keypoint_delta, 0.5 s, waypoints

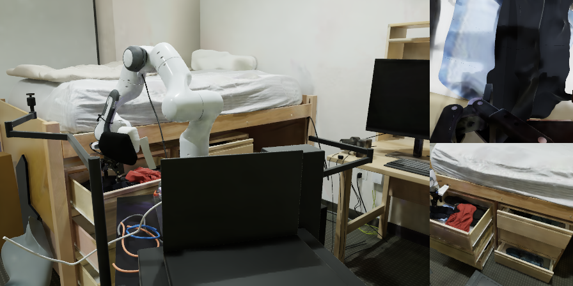R -520 603 1673, -1 100 -2, 84 0 -54, 88. Camera 133, 0 24 97, 100 0 0

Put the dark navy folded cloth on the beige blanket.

R515518503470478529464516527
